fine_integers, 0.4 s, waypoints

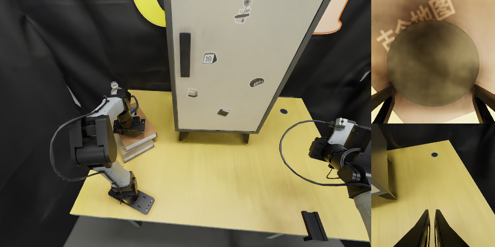R 367 -277 290, 82 8 -57, 10 -100 0, 9. L 249 455 94, 13 8 -99, 49 -87 0, 97. Camera -111 1 781, 58 26 -77, 41 -91 0
36671,-27695,28968,-27397,-1295,-14348,938,24877,45487,9432,-29879,-7852,-2324,9741

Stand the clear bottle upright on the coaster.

36666,-27699,28960,-27401,-1293,-14341,956,24194,45031,15984,-29846,-7921,-2596,9820
